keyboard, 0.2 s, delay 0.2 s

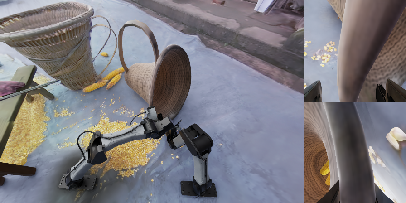R 114 853 514, -16 34 92, -34 86 -38, 25. L 22 688 441, -9 48 87, 94 -26 23, 65. Camera 900, 2 77 63, 100 -2 0

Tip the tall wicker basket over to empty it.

R> x25 L> a1 f1 x65
